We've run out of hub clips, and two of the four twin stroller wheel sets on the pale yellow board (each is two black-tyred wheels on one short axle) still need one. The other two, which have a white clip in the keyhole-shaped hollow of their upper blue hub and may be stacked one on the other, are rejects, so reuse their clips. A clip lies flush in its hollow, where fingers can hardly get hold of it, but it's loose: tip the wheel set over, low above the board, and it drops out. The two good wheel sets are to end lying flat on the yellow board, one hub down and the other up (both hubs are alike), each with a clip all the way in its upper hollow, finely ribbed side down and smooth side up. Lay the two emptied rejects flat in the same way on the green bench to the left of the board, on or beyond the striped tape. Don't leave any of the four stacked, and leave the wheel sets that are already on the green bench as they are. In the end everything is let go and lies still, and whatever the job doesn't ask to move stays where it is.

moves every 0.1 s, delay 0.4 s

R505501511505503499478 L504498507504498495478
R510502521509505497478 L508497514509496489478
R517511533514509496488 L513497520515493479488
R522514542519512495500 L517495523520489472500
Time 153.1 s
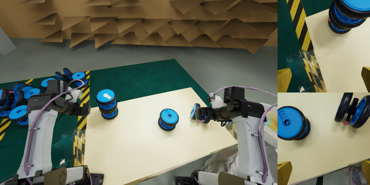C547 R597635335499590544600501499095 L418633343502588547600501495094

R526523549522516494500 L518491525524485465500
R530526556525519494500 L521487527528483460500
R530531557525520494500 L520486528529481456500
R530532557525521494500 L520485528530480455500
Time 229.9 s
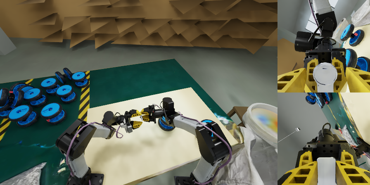C547 R505659350401511495513587453022 L507653342599489502511587452052

R504503499498499499500 L496499497501501500500
R508505498497499499500 L492498494
R520507499500501497500 L481497493
R531508500503504496500 L471493492502500500500
R548508499511508492500 L457488496502496500500
R559510494518511488500 L448485497501493500500
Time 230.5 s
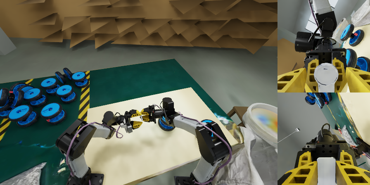C547 R505660349401512495513587453022 L506653342599489502511587451052

R569513488525514481500 L438482503500487500500
R574517484529516476500 L434481507499484500500
R577519481529514470500 L431479510498481500500
R578520480528511466500 L430480512497480500500
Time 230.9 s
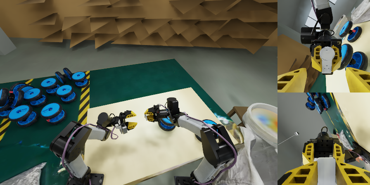C547 R513661351401516500514588455022 L499654342599491506511586450052

R579521480525507461500 L430481513497480499500
R580523477522503458500 L430482513497480499500
R580522476517498456500 L438485512497482499500
R580515477515494455500 L446485509498484499500
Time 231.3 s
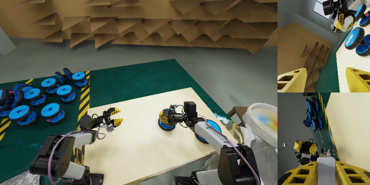C547 R540660348410532529528595484022 L473647345595489530524587457052

R579510478511489454500 L462486506499490499500
R578510476507485454500 L473486504501493500500
R578511476501481456500 L487488502
R578515476495478459500 L495490500
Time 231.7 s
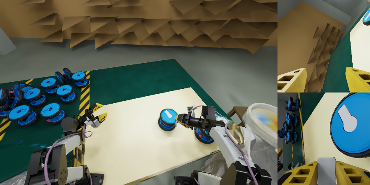C547 R567663345431554549563578503022 L449641350583488555535587466052

R578515476490475463500 L499491499
R577513476487472466500 L499491499
R567512481486473472500 L499491499
R557513484486475478500 L500493499
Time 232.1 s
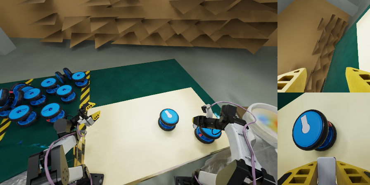C547 R594661342458573553590539518022 L440639352577488562539586468052

R537515490489481486500 L500495499
R524514495492486491500 L500497499
R507513497494492497500 L500498499
R497511499496497502500
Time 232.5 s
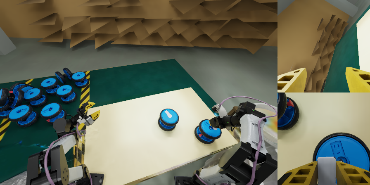C547 R621662341478588541593506536022 L440638352578488562538587468052

R494509499496499504500
R495509498496500505500
R495509498496501505500
R495509498496501505500
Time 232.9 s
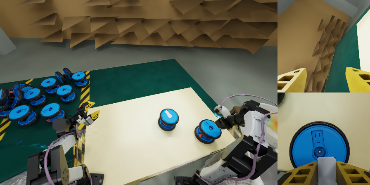C547 R629664340485593535587496548022 L440637351578488561538587469052

R495509498496501505500
R495509498496501505500
R495508498497501505500
R495505498498501504500
R496502499
R497501499
R497501500
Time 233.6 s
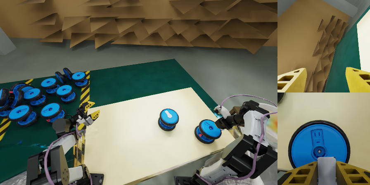C547 R629665340484593533587497549022 L440637351578488561538587469052

R498501501
R498501501
hold
hold
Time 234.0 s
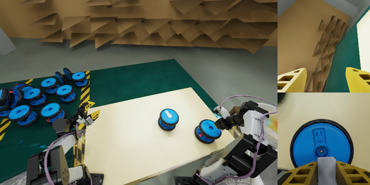C547 R629666340483593532588500548022 L440637351578488561538587469052

hold
hold
hold
hold
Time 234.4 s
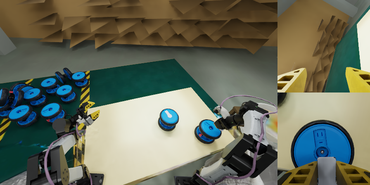C547 R628666340482593532588500548022 L440637351578488561538587469052

hold
R501503504501498498500
R502506509502497496500
R498514514502495496500
R495519518503493495500
R494522518502493496500
R494521517501494496500
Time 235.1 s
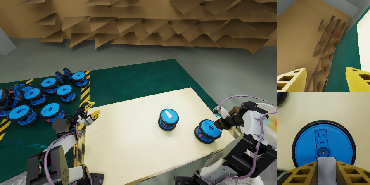C547 R628667340481593532587501548022 L440637351578488561538587469052

R498515513501496496500
R499511509501498497500
R501507504500499497500
R502505501499500498500
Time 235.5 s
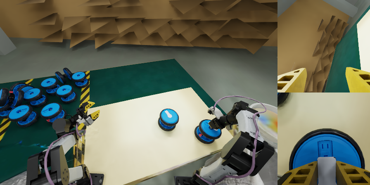C547 R624673344480593531584500554022 L440637351578488561538587469052

R503503501
R504502500
R504502500
R504501500
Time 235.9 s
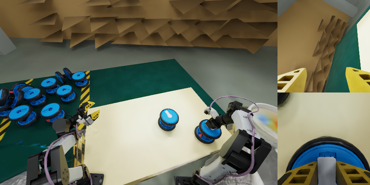C547 R621677347479593531582500557022 L440637351578488561538587469052

R504501500
R504501500
R503501500
R502500500
hold
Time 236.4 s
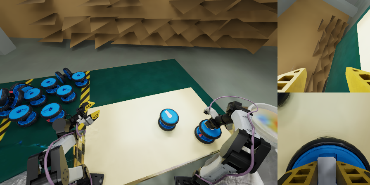C547 R621677347479593530582500557022 L440637351578488561538587469052

hold
hold
hold
R500498497500500501500
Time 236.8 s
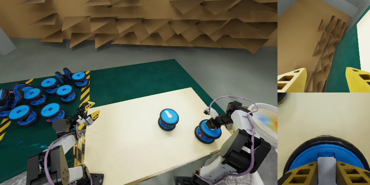C547 R622677347480593530582499557022 L440637351578488561538587469052

R499496494499499501500
R502493492
R505489492
R507488495500499500500
R509488499502500498500
R506494502
R504498504502500499500
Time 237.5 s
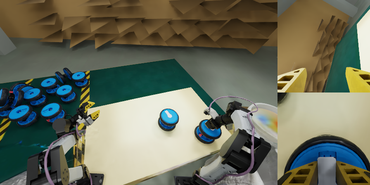C547 R622677346480594529582500557022 L440637351578488561538587469052

R502500505
R500502506
R498504505
R496505504
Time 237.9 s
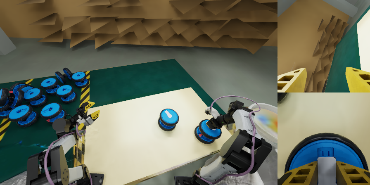C547 R623676346480594529582500557022 L440637351578488561538587469052

R495506502
R496504500499500501500
R498502499
hold
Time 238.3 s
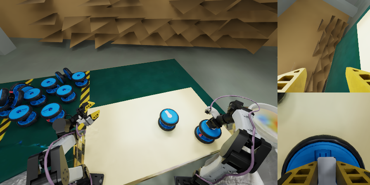C547 R623676347481593530582498557022 L440637351578488561538587469052

hold
hold
R499501499500500500514
R499501499500500500513
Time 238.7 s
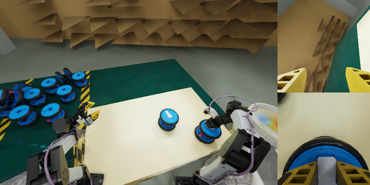C547 R622677347481593530582499557022 L440637351578488561538587469052

R499501499500500500508
hold
hold
hold
hold
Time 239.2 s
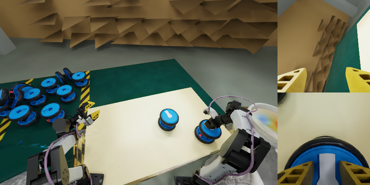C547 R622678347480594529582499557034 L440637351578488561538587469052

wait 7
R498495497499500501500
R496491495497500502500
R493484489497500502500
R491477485
R490473481
R490470478
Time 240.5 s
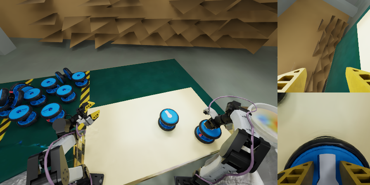C547 R621678347480594529582500557034 L440637351578488561538587469052

R492475480502500498500
R494482483503500498500
R497491488
R500497492
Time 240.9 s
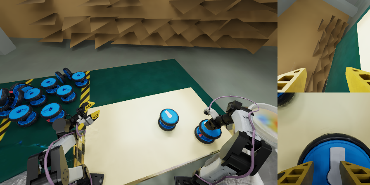C547 R619673343479594527582502557034 L440637351578488561538587469052

R502500496
R502501496
R502501496
R502501497
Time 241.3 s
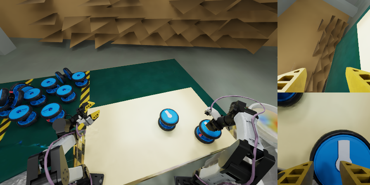C547 R616668339481593530582498557034 L440637351578488561538587469052

R501500497
hold
hold
hold
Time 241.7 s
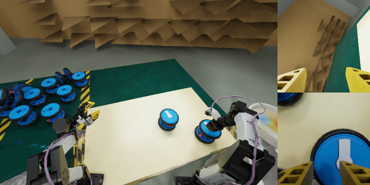C547 R617668338481593530582498557034 L440637351578488561538587469052

hold
hold
hold
hold
